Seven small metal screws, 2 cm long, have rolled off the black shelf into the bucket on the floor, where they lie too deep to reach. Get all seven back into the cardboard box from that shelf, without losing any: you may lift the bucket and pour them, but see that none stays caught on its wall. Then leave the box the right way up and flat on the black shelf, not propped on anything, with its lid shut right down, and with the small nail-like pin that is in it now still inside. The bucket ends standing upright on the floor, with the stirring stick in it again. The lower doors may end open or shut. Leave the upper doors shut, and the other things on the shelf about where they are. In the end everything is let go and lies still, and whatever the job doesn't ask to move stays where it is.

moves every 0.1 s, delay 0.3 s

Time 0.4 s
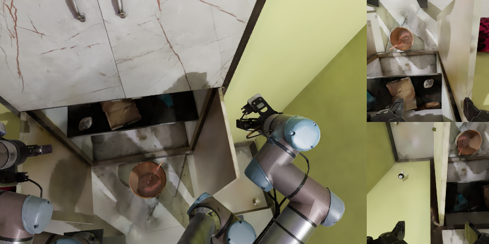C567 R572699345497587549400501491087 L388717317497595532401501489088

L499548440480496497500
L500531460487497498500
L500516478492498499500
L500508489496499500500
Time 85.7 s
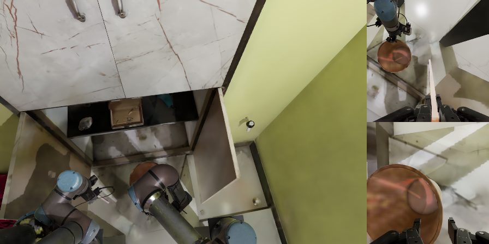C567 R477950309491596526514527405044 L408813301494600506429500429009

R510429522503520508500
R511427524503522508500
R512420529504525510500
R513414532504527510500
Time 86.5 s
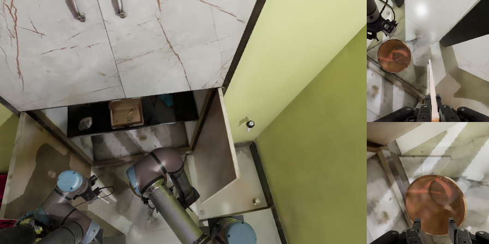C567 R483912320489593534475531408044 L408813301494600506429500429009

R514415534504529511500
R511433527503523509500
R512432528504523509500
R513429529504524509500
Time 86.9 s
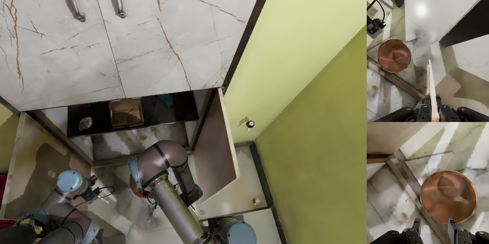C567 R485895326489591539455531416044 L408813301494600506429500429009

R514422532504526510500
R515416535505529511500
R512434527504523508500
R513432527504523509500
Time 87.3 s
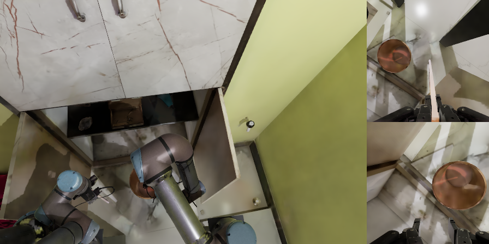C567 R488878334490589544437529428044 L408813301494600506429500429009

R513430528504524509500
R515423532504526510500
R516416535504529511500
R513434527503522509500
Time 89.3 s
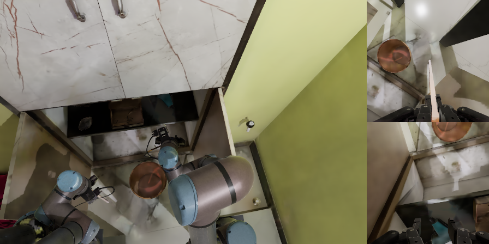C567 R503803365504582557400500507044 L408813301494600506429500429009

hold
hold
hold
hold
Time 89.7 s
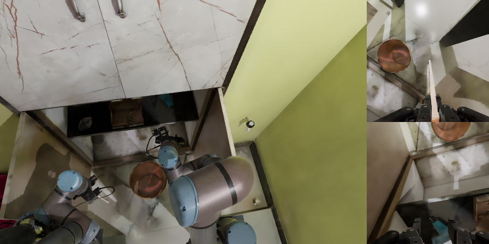C567 R503802365505582557400500508044 L408813301494600506429500429009

hold
L501501501499498500491
L504504503497495499491
L507509506493490497491
L511516511488485494491
L514525517484479491491
L515535522481474489491
L514547526478470487491
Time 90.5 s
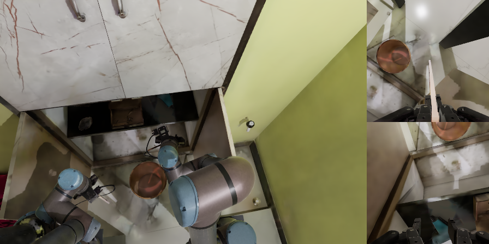C567 R503802365505582557400500508044 L409814302495600503432499427009

L511558529477468486491
L506567529477467485491
L502571527479467485491
L498570523481470485491
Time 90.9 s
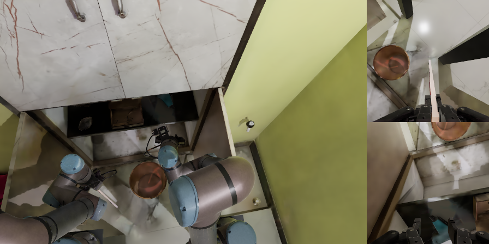C567 R503802365505582557400500508044 L412821306504599488448491415009

L496563517484474487491
L496550512488480490491
L497533507493487494491
L498520504496492496491
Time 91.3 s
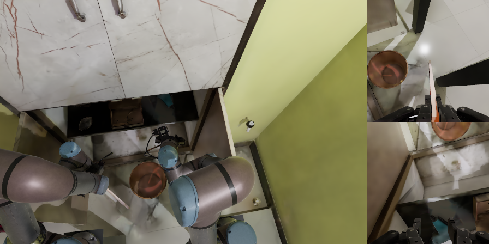C567 R503802365505582557400500508044 L413837313521594473470480407009

L499510502498496498491
L499505501
L500503501
L500501500
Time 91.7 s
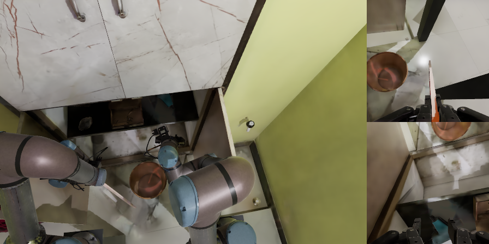C567 R503802365505582557400500508044 L412847315531590470481475405009

hold
L500503503
L502511512501500501491
L505524525502500502491
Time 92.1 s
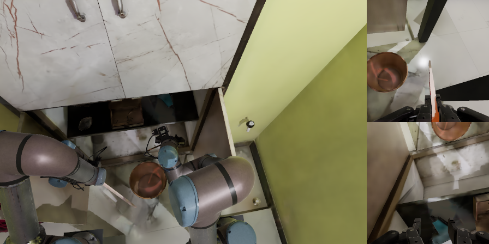C567 R503802365505582557400500508044 L412847315532590469482474405009

L509540541504501503491
L514558555505501504491
L519577565506501505491
L523596571507501506491
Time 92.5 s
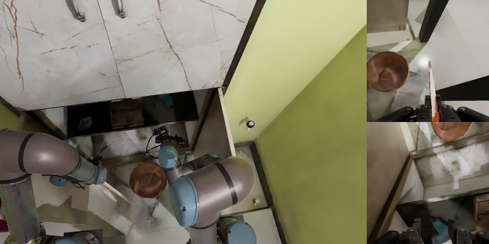C567 R503802365505582557400500508044 L413850318532590470482475405009

L527613572508501506491
L522592555507501505491
L524602550508501505491
L525612544508501505491
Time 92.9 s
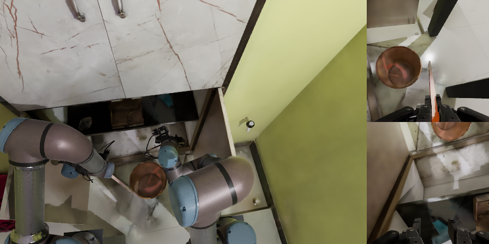C567 R503802365505582557400500508044 L417867333528592474483478404009

L528628539509501505491
L522604528508501504491
L522611520508501504491
L521614511509500504491
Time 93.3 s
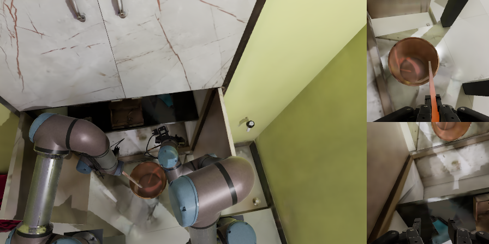C567 R503802365505582557400500508044 L422892346524595480483484403009

L520621503509500503491
L518622495509500503491
L514614487509500503491
L510600483508500502491
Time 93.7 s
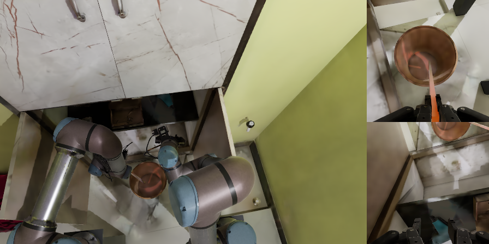C567 R503802365505582557400500508044 L428920352521597487483490402009

L507581482507500502491
L504559485505500501491
L502537489503500501491
L501521493
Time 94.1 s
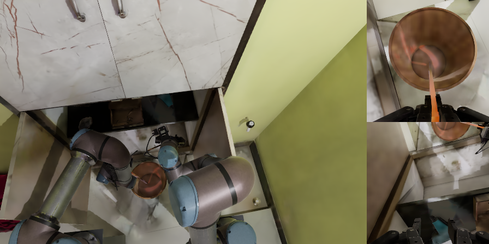C567 R503802365505582557400500508044 L432948350518598494483497401009

L501510497
L501504499
hold
hold
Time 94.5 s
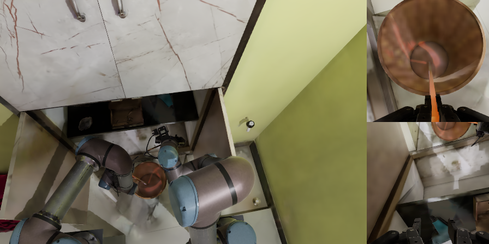C567 R503802365505582557400500508044 L432959347518598497484500401009

hold
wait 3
L500499500500500500526
L500499500500500500526
L500498501500500500526
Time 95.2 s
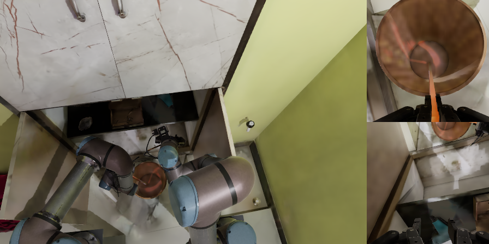C567 R503802365505582557400500508044 L432960347517598497483500401009

L500497501500500500526
L498488501500500500522
L496480501500500500506
L494467501
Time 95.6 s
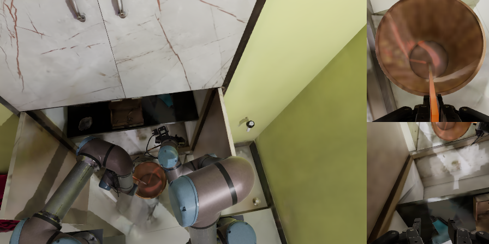C567 R503802365505582557400500508044 L432960347517598497483500401021

L492458502
L489449502501500498500
L486443503502500496500
L481434505506500491500
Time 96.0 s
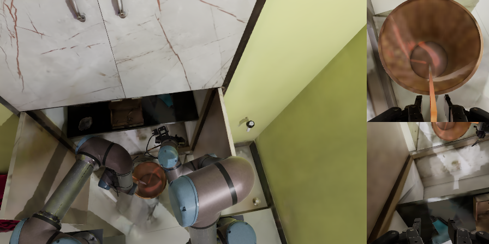C567 R503802365505582557400500508044 L432955347517598497483500401035

L476426507509500487500
L473421508514500483500
L473418509519500481500
L476417509523499482500
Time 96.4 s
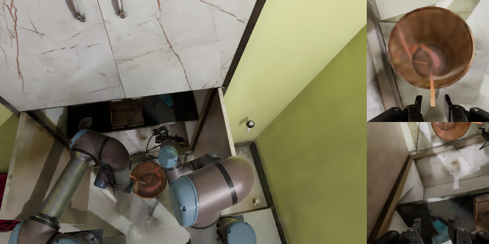C567 R503802365505582557400500508044 L429942348521598499483502401035

L480417509526499484500
L485418509528498487500
L489418509530498489500
L493416509530497491500
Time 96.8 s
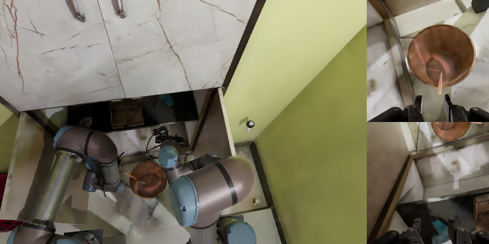C567 R503802365505582557400500508044 L422923350535593513485519403035

L496414510531497493500
L499411511530497495500
L501408511529497496500
L503407512525498499500
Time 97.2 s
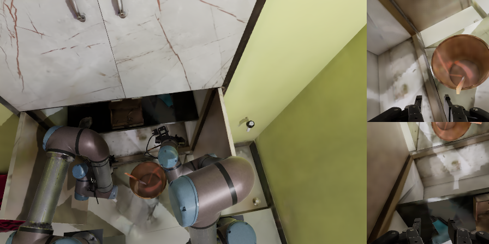C567 R503802365505582557400500508044 L420903353543583535490543410035

L503429509518499500500
L504429510514499502500
L507428512510500504500
L509421515507500506500
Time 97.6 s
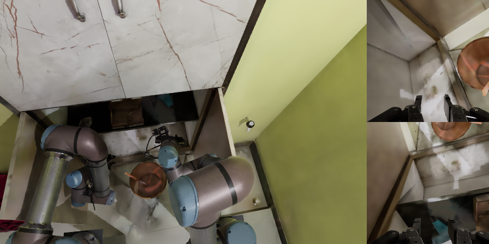C567 R503802365505582557400500508044 L420881356544571554493563423035

L512415517505500509500
L514412518502500511500
L517412517501499514500
L520412517500499516500
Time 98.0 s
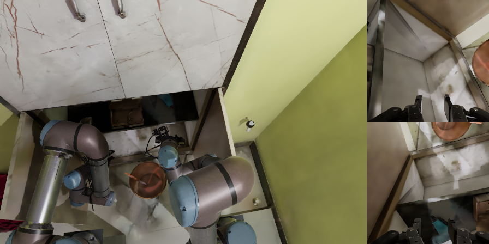C567 R503802365505582557400500508044 L421863359542567561491570429035

L521416515500498516500
L521421514500497516500
L518434511500497514500
L515447508500497512500
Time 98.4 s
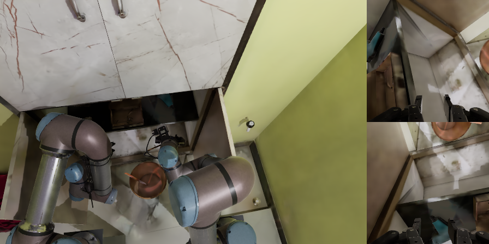C567 R503802365505582557400500508044 L425842364535570563484570430035

L510464505500498508500
L506479503500499505500
L504489501
L502495501
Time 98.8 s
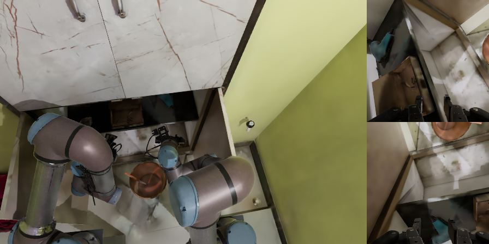C567 R503802365505582557400500508044 L430825367525573563478568430035

hold
hold
hold
hold
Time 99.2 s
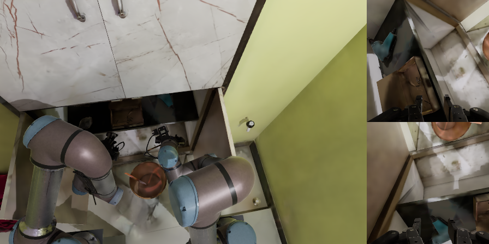C567 R503802365505582557400500508044 L431821368522574564476567430035

L500503505
L499506520501500499500
L497511542503499498500
L491518567505499497500
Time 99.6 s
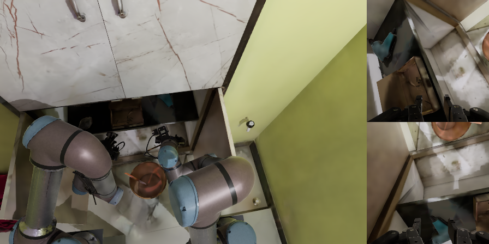C567 R503802365505582557400500508044 L431821368522574563476567430035

L483521590507498496500
L473523609508498496500
L460522621510498496500
L465517595508499497500
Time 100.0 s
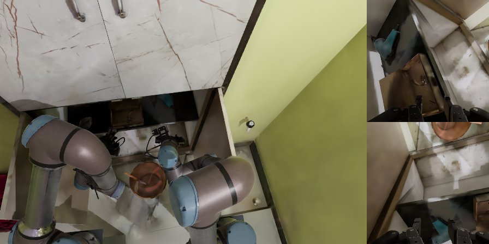C567 R503802365505582557400500508044 L430823376522573565477569431035

L456514595508499497500
L449511591509499498500
L443509589509499498500
L443506580509498499500
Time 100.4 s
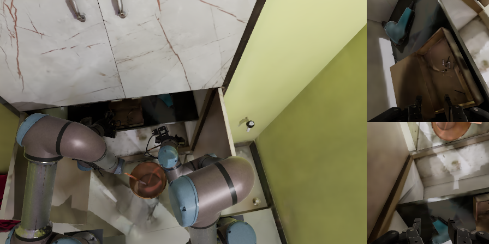C567 R503802365505582557400500508044 L423827403524567571480574436035

L452504561507499499500
L466503540504499500500
L479503523
L488503511
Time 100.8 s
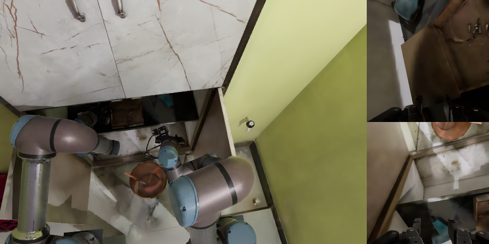C567 R503802365505582557400500508044 L411829424524561575482579442035

L494503505
L497503501
L498502500
L499502499
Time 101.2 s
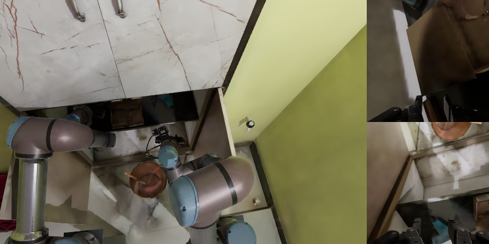C567 R503802365505582557400500508044 L405829431523559577483581444035

hold
hold
hold
hold
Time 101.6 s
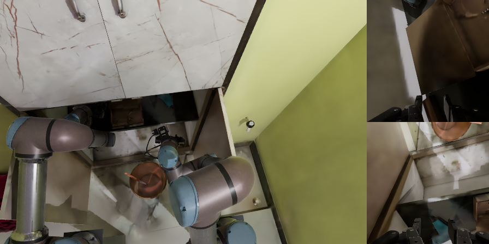C567 R503802365505582557400500508044 L405830432523559577483581444035

R497502504501499500500
R488506515503497500500
R474513530505494501500
R458523547508491501500
R443534559512489501500
R432546566514487501500
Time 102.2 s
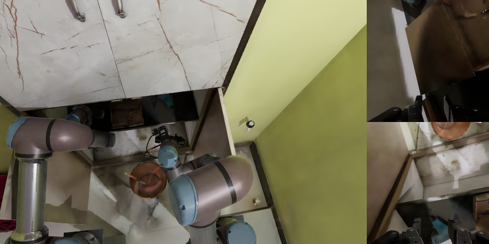C567 R503802367504581558400500507044 L404830431523559577483581443035

R425557565516486501500
R423566558517485501500
R426572548517485501500
R434571536516487501500
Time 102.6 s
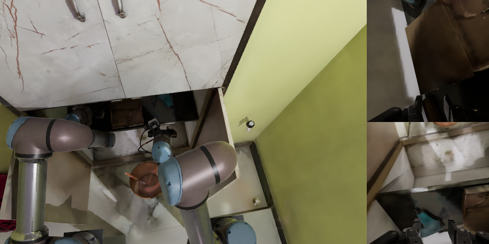C567 R490809380498576565400499499044 L404830431523559577483581443035

R445565524514489501500
R460551514510492500500
R474535507507494500500
R485521502504496500500
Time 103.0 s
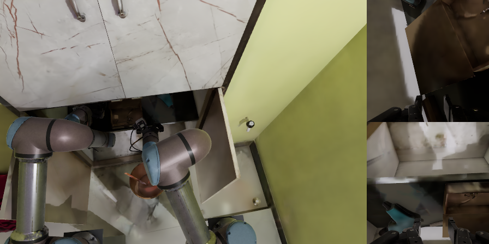C567 R473825393489566574401499487044 L405830431523559577483581443035

R492511500
R496506499
R498503499
R498502499
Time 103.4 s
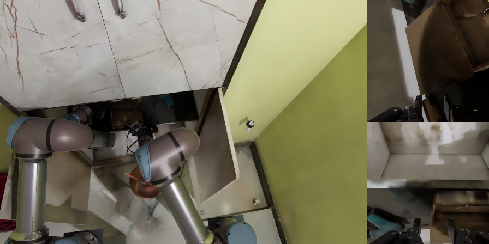C567 R465835396485561578402500481044 L405830431523559577483581443035

hold
hold
hold
hold
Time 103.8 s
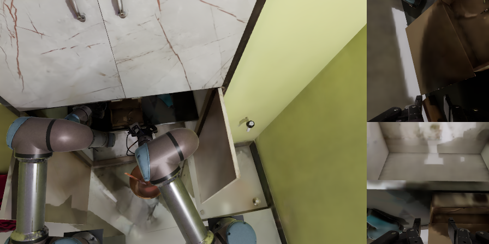C567 R465836396484560578402500480044 L405830431523559577483581444035

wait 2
R500503505 L499504505500500500465
R499505510 L499507510500500500465
R499506511 L499508511500500500465
R499508514500501500500 L498513513
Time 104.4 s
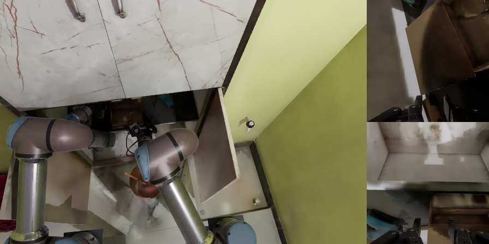C567 R464836395484560578402500480044 L405830432523559577483581444035

R498509515 L498515514500501500473
R499508514 L498514513500501500488
R498509515 L498516513
R499510516 L498517514
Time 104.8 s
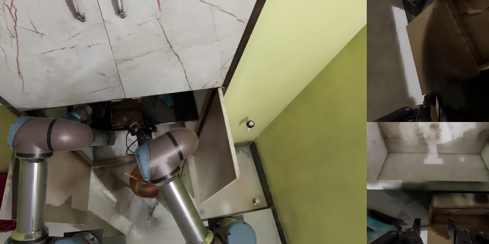C567 R464837398484560578402500480044 L404831434523559577483581444006

R499509514 L498515512
R499510514500501500500 L498516512
R499509514 L498516511
R499509514 L498516511
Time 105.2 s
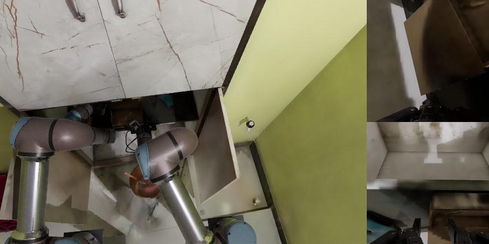C567 R463839401484560578402500481044 L404834438524559577482581444000

R499509513 L497516510
R499509513 L497516509
R499508512 L498515508
R499507511 L498514507
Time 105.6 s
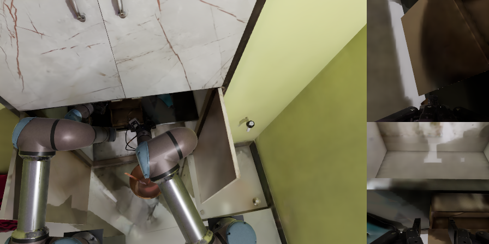C567 R462842404485560578402500481044 L404837441524558577482581444000

R499506509 L498512505
R500506508 L498512504
R500506507 L498511504
R500506506 L499511503
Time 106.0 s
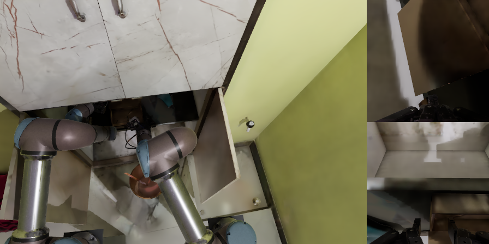C567 R462843407485560578402500481044 L403840443524558577482581444000

R500506506 L499510503
R500506506 L499510503
R500505505 L499509502
R501505505 L498509502
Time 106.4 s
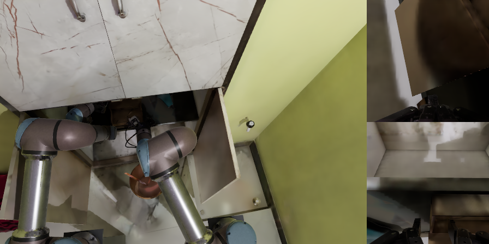C567 R462845409485560578402500481044 L403842445524558577482581444000

R501504504 L499507501
R501504504 L499506500
R501504503 L499505500
R501504503 L499504499
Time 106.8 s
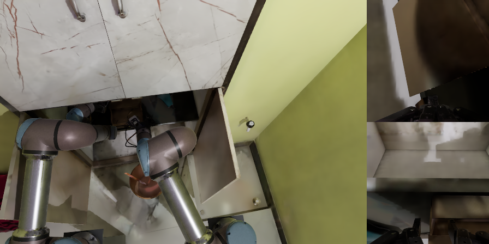C567 R461846410485560578402500481044 L403843445524558577482581444000

R501504503 L499504499
R501504503 L499503499
R501504503 L500503499
R501504502
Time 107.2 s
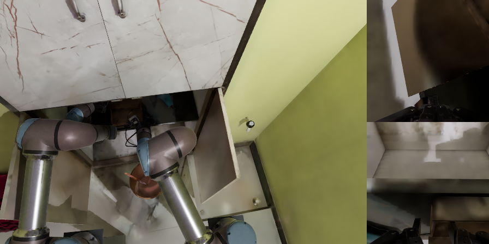C567 R461847410485560578402500481044 L403844446524559577482581444000

R501504502
R500504502
R500504503
R500504503
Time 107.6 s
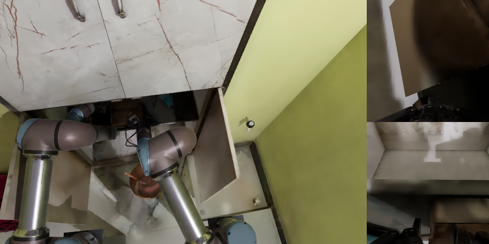C567 R461848411485560578402500481044 L403845445524559577482581444000

R501503502
R501502502
R501501501
hold
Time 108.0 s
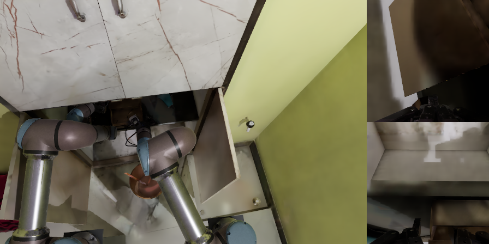C567 R461848411485560578402500481044 L403845445524559577482581444000

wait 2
R501500501500500500460
R501500500500500500460
R501500500500500500460
hold
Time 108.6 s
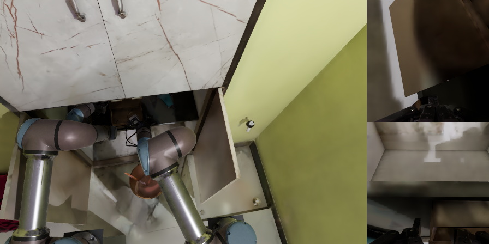C567 R461849412485560578402500481044 L403845445524559577482581444000

R500499500500500500472
R500499500500500500488
R500499500500500500494
R500499500500500500494
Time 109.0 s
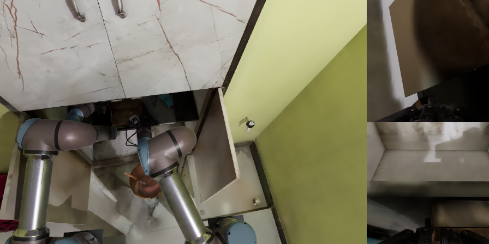C567 R461849412485560578402500482009 L403845445524559577482581444000

R500499500500500500494
hold
L505500502
L511500503
L514500504
L517496504
L517493503
L514485500
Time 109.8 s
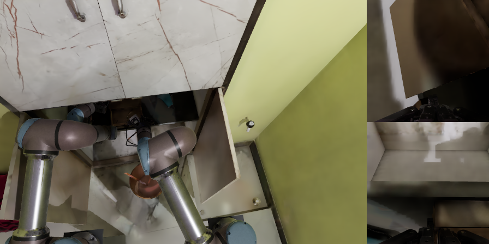C567 R462849412485560578402500482006 L404845446524559577482581444000

L510479498
L507475494
L505472491
L504472488
